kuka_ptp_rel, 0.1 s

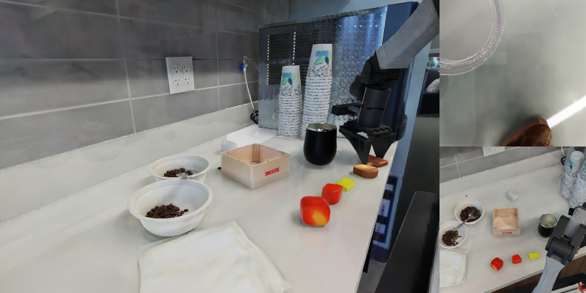R joints -48 119 83 -46 -2 -20, 246 -284 13, 13 -8 -99, -47 -89 1, 54. Camera 103 481 280, 66 -68 -31, -72 -69 -4

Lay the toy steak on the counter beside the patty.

PTP_REL {A1 -0.26, A2 0.05, A3 0.11, A4 -0.01, A5 0.18, A6 0.04}
GRIP(66.5)
